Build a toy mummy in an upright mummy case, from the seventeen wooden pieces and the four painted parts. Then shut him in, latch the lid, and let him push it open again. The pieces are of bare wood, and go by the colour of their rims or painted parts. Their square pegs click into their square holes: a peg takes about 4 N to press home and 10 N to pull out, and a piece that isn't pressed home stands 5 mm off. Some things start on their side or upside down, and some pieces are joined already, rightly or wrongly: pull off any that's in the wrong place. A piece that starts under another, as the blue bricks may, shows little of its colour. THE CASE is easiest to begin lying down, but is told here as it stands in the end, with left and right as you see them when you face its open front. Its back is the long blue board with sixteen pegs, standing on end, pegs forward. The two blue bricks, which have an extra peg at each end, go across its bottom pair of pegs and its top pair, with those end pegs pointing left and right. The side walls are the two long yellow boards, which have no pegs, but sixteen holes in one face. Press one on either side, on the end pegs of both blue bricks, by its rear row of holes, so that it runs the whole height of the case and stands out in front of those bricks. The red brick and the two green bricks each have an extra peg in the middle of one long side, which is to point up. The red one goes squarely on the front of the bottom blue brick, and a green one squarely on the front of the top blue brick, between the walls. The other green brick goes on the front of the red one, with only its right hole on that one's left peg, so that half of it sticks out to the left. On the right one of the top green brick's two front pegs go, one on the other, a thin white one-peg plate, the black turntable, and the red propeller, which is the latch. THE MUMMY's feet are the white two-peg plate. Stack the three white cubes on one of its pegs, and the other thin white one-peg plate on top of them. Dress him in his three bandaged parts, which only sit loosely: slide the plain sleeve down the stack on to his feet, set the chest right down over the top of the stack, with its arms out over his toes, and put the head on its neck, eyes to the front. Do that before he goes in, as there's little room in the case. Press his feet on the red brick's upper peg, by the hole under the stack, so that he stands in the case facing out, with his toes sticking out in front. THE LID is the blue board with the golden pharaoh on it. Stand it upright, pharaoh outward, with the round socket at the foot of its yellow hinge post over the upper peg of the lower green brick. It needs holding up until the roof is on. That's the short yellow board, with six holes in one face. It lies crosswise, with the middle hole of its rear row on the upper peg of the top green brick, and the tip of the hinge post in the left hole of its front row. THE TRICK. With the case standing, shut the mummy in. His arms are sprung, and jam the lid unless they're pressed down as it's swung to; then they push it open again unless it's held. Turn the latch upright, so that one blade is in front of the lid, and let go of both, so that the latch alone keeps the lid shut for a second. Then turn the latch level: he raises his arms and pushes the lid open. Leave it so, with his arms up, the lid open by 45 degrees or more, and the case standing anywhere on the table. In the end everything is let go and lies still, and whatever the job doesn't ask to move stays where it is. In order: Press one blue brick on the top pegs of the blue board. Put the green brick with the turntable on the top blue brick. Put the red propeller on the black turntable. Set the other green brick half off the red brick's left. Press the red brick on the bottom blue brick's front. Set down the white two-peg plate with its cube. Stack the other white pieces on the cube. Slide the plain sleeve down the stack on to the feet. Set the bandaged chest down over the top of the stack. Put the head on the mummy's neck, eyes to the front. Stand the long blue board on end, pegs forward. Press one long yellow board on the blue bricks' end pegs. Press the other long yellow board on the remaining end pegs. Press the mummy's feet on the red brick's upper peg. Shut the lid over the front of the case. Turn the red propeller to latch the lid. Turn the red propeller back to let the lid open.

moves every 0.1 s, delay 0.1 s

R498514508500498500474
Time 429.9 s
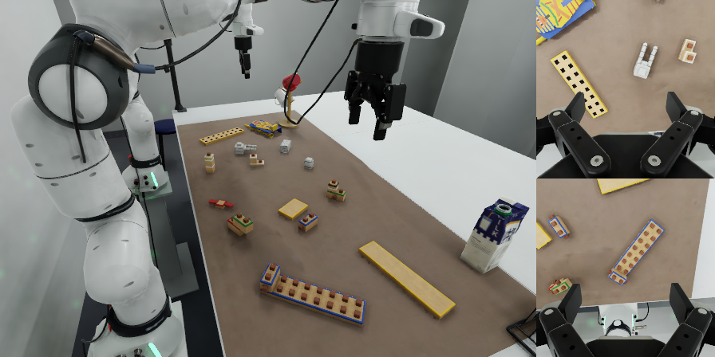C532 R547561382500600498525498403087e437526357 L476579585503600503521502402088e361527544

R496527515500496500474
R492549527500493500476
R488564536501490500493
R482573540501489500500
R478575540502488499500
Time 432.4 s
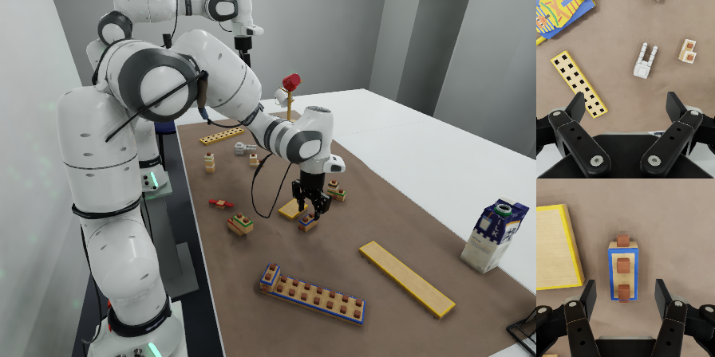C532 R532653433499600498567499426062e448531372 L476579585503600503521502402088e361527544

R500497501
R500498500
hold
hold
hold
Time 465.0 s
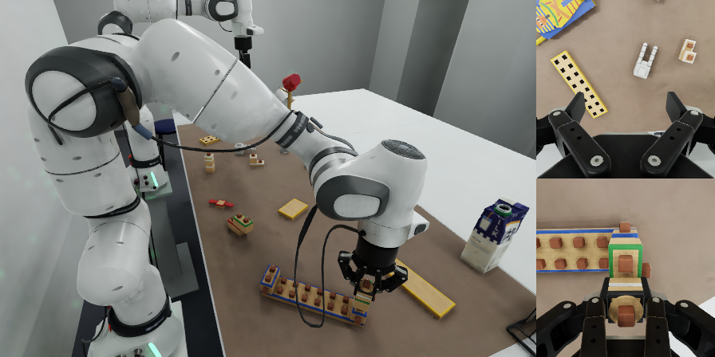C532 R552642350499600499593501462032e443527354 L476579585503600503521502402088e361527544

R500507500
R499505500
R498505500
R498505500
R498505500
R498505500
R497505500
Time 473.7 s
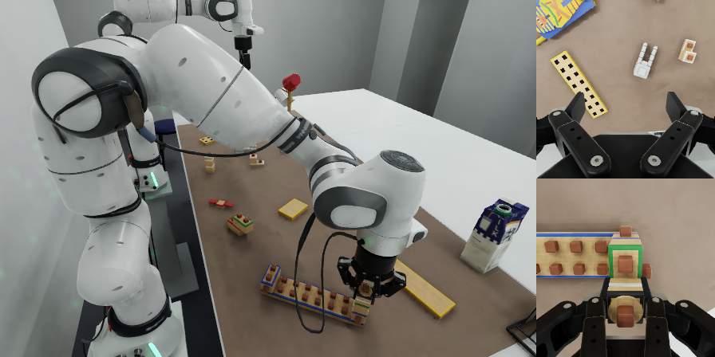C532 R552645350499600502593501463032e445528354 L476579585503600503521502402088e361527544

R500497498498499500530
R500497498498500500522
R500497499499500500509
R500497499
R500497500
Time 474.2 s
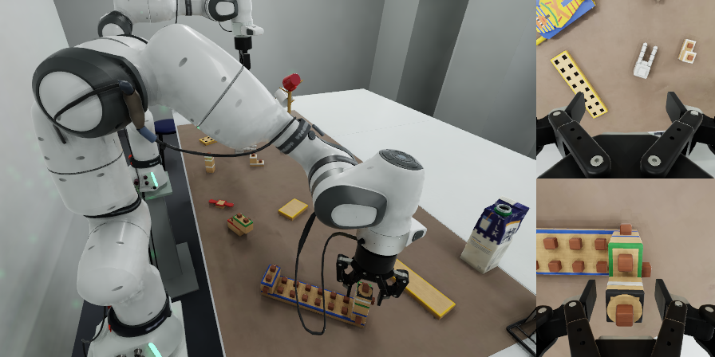C532 R552645350499600500594501465062e445528354 L476579585503600503521502402088e361527544

R500497500
R499498500
R499498500
R498499501
R498499501
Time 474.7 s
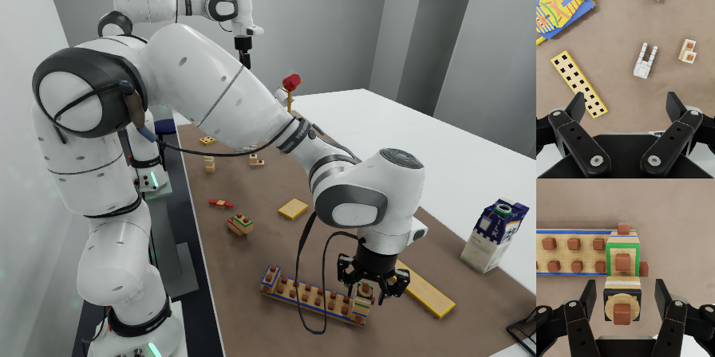C532 R553645350500600500593500464062e444528354 L476579585503600503521502402088e361527544

R498483501501501500500
R498467501
R486451514502495500500
R474442528503489499500
R457450546502482499500
R446462557502475498500
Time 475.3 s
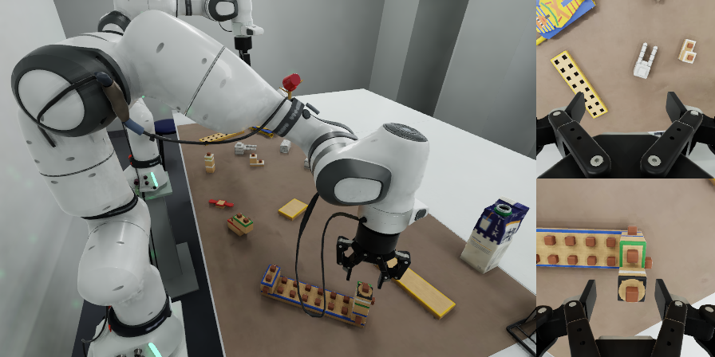C532 R549630356498600501595502470062e436527353 L476579585503600503521502402088e361527544

R437477562502471498500
R433488562501469498500
R431495561501469498500
R432497560501469498500
R433499560501468499500
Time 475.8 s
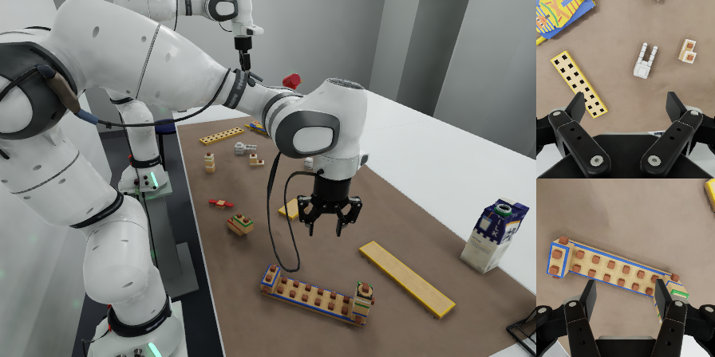C532 R530622379499600500600501500062e419526349 L476579585503600503521502402088e361527544

R434500559502468499500
R435502560502468499500
R435503561503469499500
R434504562503469500500
R433504563504469501500
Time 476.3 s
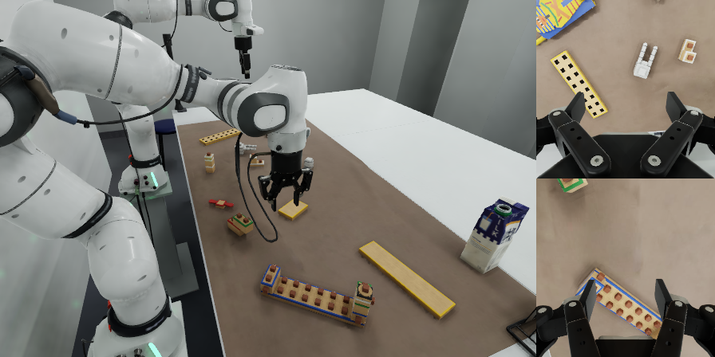C532 R506621406501600497591500541062e408528344 L476579585503600503521502402088e361527544

R434506563504469502500
R435507562504469502500
R436512562504469503500
R438517562503469503500
R442527563503470503500
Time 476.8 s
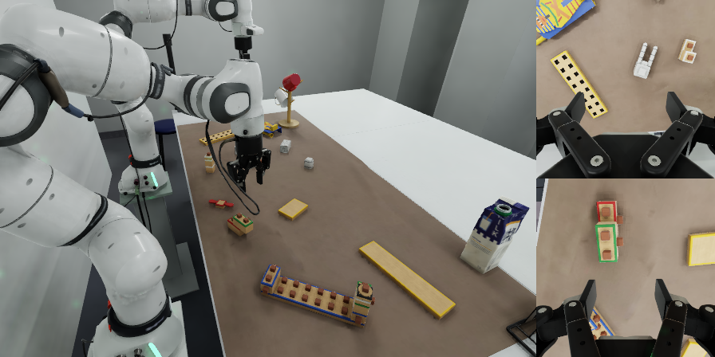C532 R485622428502600497572500569062e408528342 L476579585503600503521502402088e361527544

R445536564503471503500
R450550561502473504500
R454559557502475505500
R461571549502479505500
R466579542501482505500
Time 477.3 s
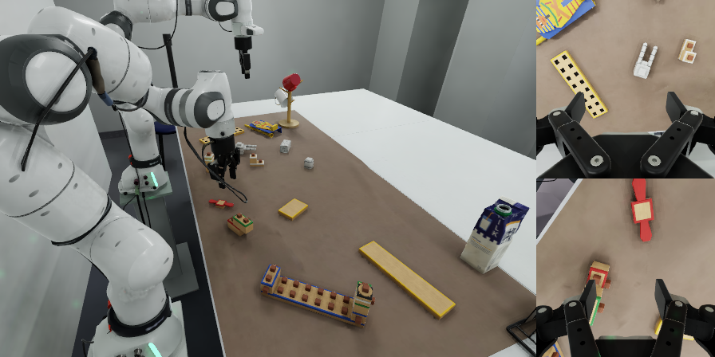C532 R465634450504600498545500589062e415526350 L476579585503600503521502402088e361527544

R475571531501486505500
R482560522501489504500
R492538513501492503500
R498519507501494501500
R501507504502496501500
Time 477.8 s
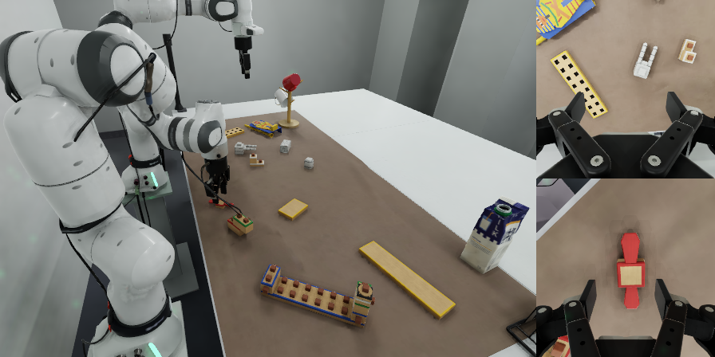C532 R456657460500600498533502594062e425526366 L476579585503600503521502402088e361527544

R502501504502497500500
R502500504502497500500
R502500503502497500500
R501501502502497500500
hold
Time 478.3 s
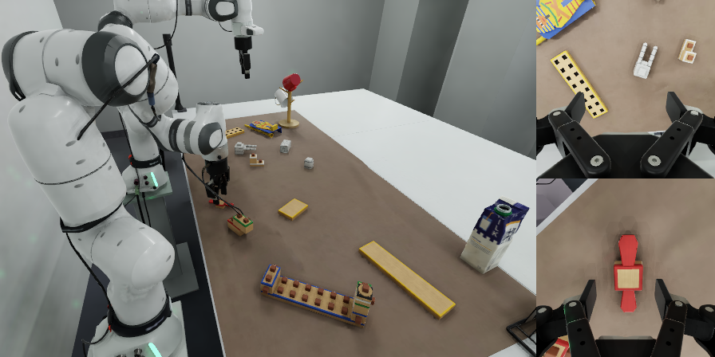C532 R457657461501600499530501595062e425526367 L476579585503600503521502402088e361527544

hold
R500502498
R500502498
R500502498
R500502498
R500501498
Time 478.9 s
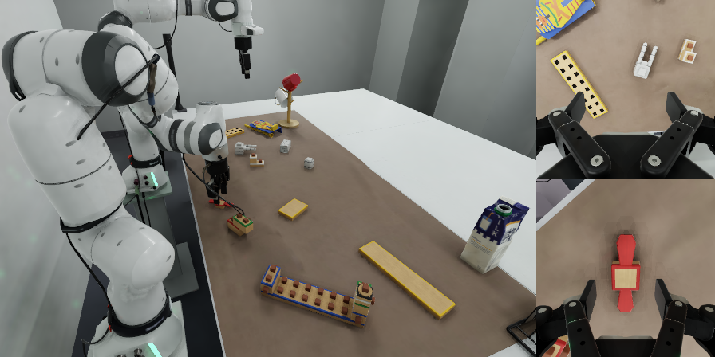C532 R457657461501600500529500596062e425526367 L476579585503600503521502402088e361527544

hold
hold
hold
hold
hold
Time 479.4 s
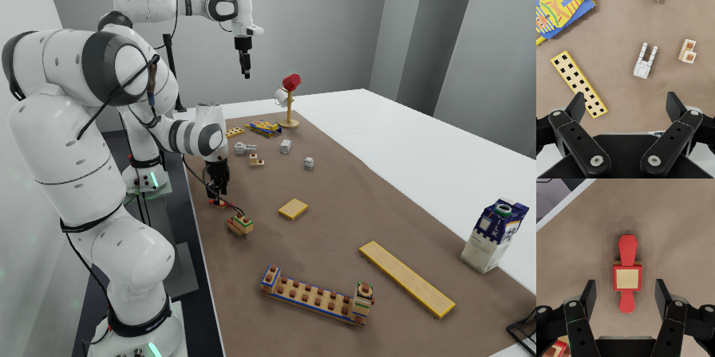C532 R457658461501600500530500596062e425526367 L476579585503600503521502402088e361527544

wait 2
R500504500
R500508500
R499511500499499500500
R499513500
R499514501
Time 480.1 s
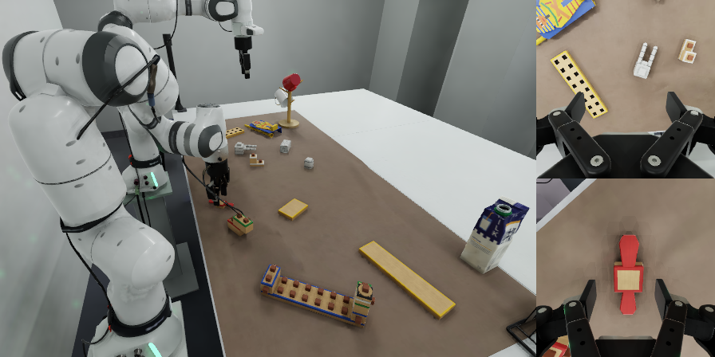C532 R457659460500600500530500596062e426526368 L476579585503600503521502402088e361527544

R499514502499498500500
R500515502
R500512502
R500509502
R501506501
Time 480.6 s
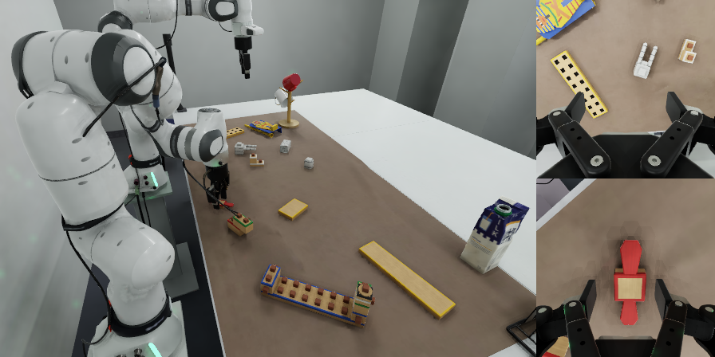C532 R456662460499600500529500596062e427527370 L476579585503600503521502402088e361527544

R501504501
R501503501
R501502501
R501501502
R500500502
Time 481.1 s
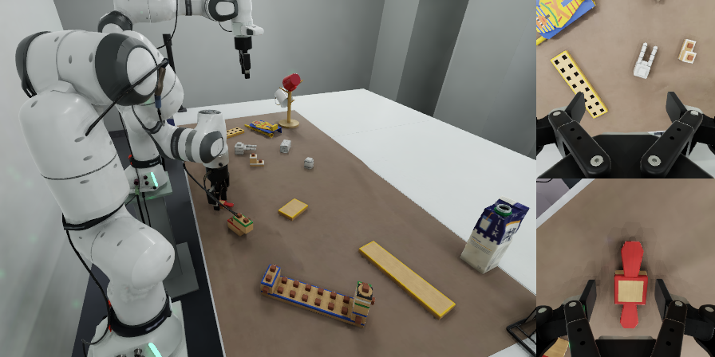C532 R456664460500600499527501596062e428527371 L476579585503600503521502402088e361527544

R500499502
R500499502
R500499502
R500499502
R500499502
hold
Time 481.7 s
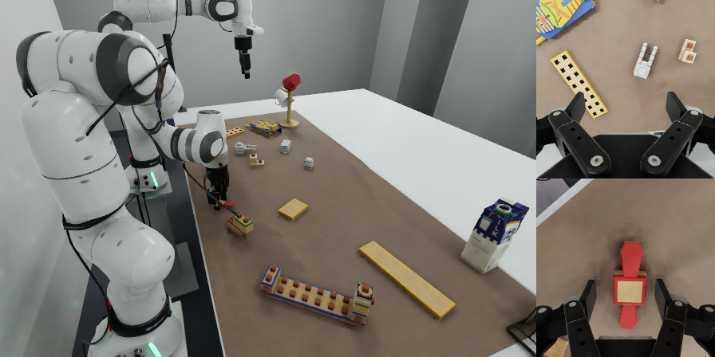C532 R456663461500600500527500596062e428527371 L476579585503600503521502402088e361527544

hold
hold
hold
hold
R500500499500500501460
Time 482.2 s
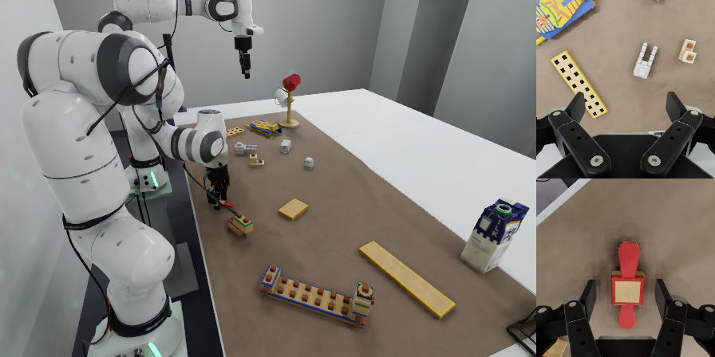C532 R456663461500600500528500596062e428527371 L476579585503600503521502402088e361527544

R500500499500500500460
R500500499500500500460
R500500499500500500460
R500500499500500500469
R500500499500500500469
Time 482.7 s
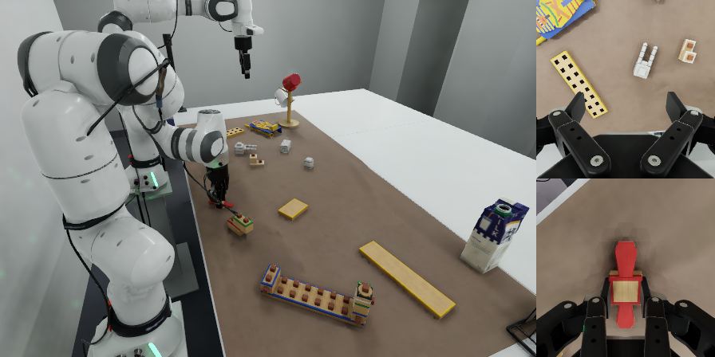C532 R457663461500600500528500596031e428527371 L476579585503600503521502402088e361527544

R500500499500500500469
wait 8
R501483498
R502466497
R510440488500505500490
R517419479501509500490
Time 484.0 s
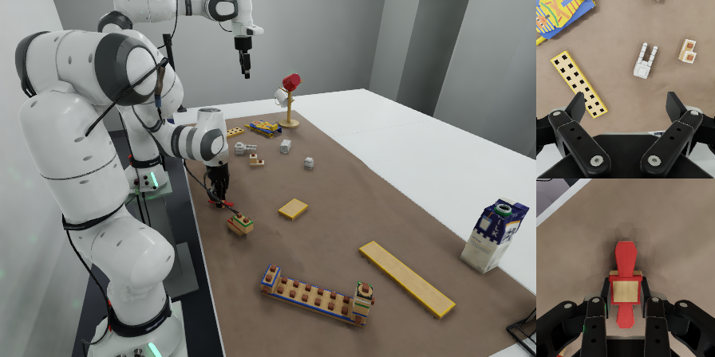C532 R457661460500600498529502596031e426527369 L476579585503600503521502402088e361527544

R527413466502514501490
R533415455503518501490
R539431445504522501490
R543445439504525501490
R546463435504528502490
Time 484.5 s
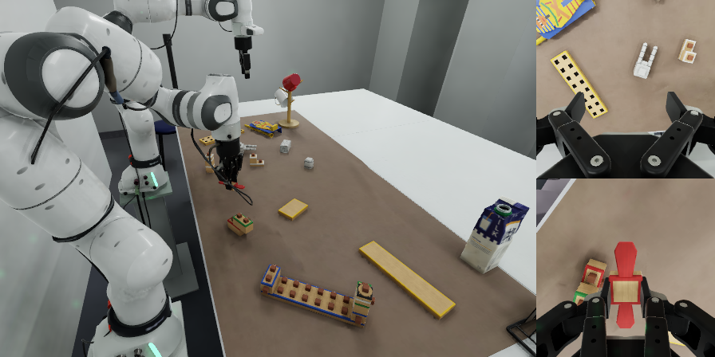C532 R472633446502600496548502588031e416526351 L476579585503600503521502402088e361527544

R547476431503529502490
R549486429503530501490
R551492428502530500490
R552495428502530499490
R551497428501530499490
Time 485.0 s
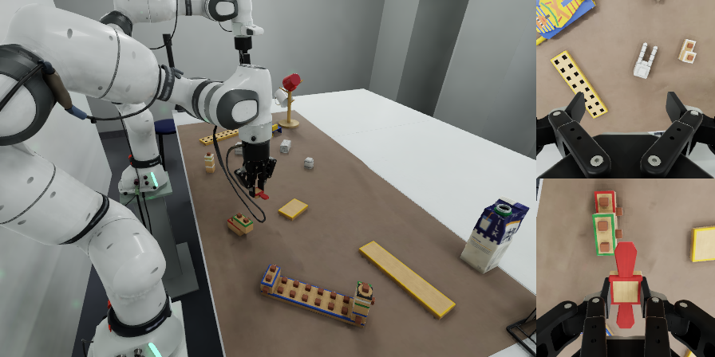C532 R493624420499600498577502563031e409528342 L476579585503600503521502402088e361527544

R551498429501530499490
R551498430501530499490
R553499432501530499490
R557499434501530499490
R562500436501530500490
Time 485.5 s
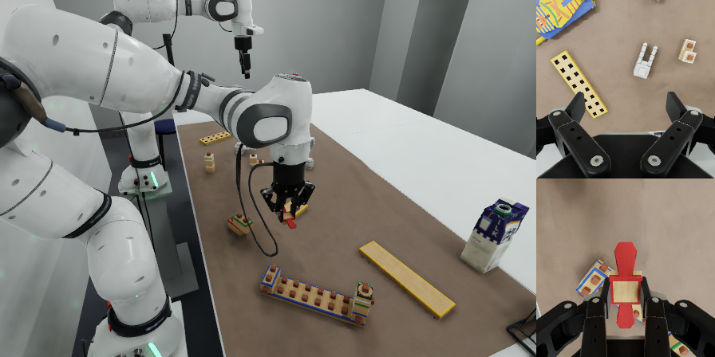C532 R513624391499600499596501528031e408528343 L476579585503600503521502402088e361527544

R566502437501530500490
R569504437500530500490
R570504436500530500490
R571502436499530500490
R571500435499530500490
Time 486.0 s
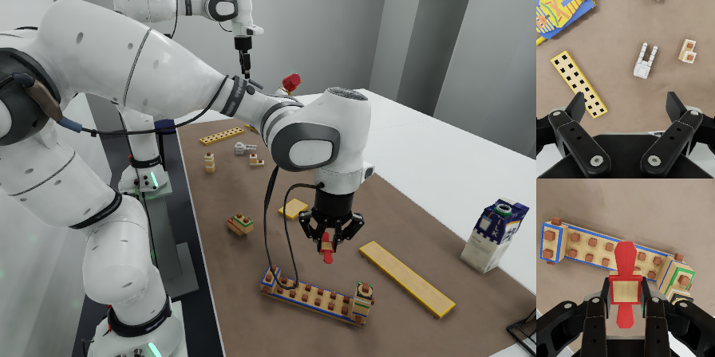C532 R537624361500600500599500484031e422526348 L476579585503600503521502402088e361527544

R556509453500522500490
R540520472500515500490
R524518493502508500490
R514511505503504500490
R509502508503502499490
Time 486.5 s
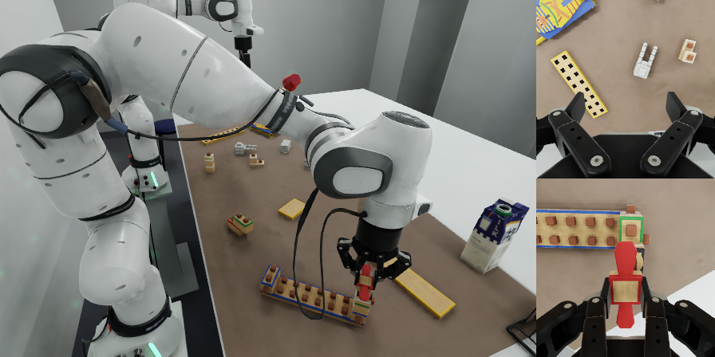C532 R549629347498600497594501465031e436526351 L476579585503600503521502402088e361527544

R507496508503502498490
R506495508504501498490
R505496508504501498490
R504497507503501499490
R503499505
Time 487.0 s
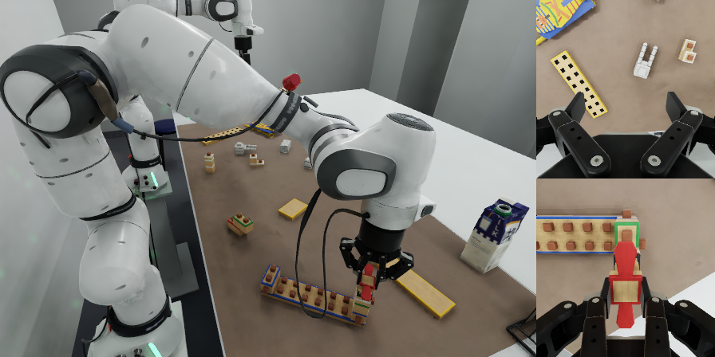C532 R551629348499600499593501463031e437526352 L476579585503600503521502402088e361527544

R501500503
R501500502
hold
hold
hold
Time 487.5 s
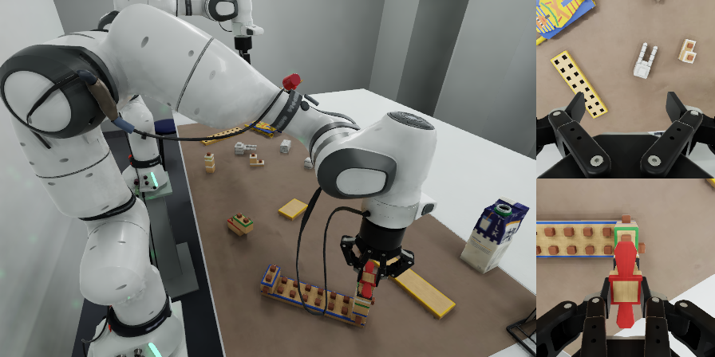C532 R551629349499600500593501463031e437526352 L476579585503600503521502402088e361527544

hold
R500505499
R501508498
R501508498
R501510499
R500510500
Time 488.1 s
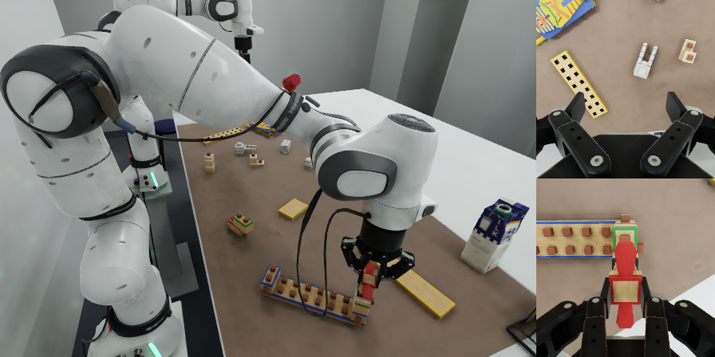C532 R552630348499600500593501463031e438527352 L476579585503600503521502402088e361527544

R499511500
R499512500
R498512500
R497510500
R496508500
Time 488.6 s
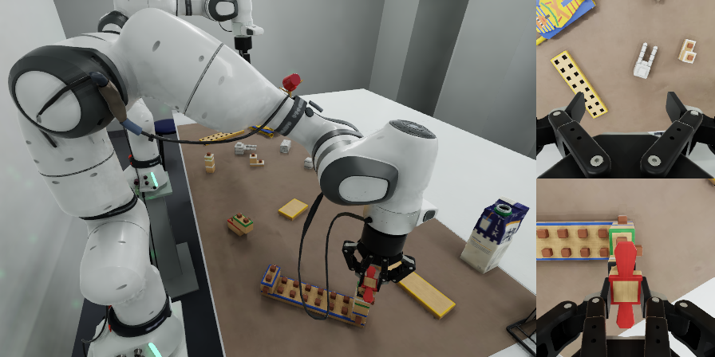C532 R553633348499600499593501463031e440527353 L476579585503600503521502402088e361527544

R496506500
R496506500
R496506500
R496506500
R495506500
